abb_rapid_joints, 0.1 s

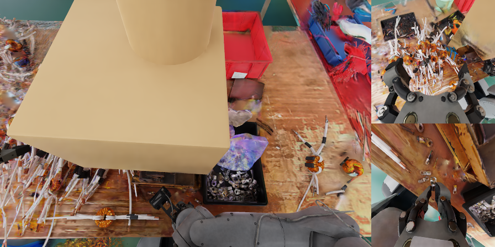R joints -52 -69 -1 -109 -60 43 74, 181 37 53, 16 19 -97, 74 -68 -1, 8. L joints 103 -54 -145 -120 11 -32 -80, 351 447 393, 75 -31 -59, -37 -93 2, 121. Camera 197 24 802, 42 -1 -91, 0 -100 1
T_ROB_R: MoveAbsJ [-52.1,-68.6,-0.5,-109.1,-60.4,43.0,74.4], vmax, fine, tool0;
T_ROB_R: g_MoveTo 8.1;
T_ROB_L: MoveAbsJ [102.5,-54.2,-144.8,-120.3,11.2,-31.5,-80.1], vmax, fine, tool0;
T_ROB_L: g_MoveTo 120.6;

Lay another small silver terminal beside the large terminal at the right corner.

T_ROB_R: MoveAbsJ [-52.8,-68.5,0.3,-109.8,-62.1,42.5,75.6], vmax, fine, tool0;
T_ROB_R: g_MoveTo 0.0;
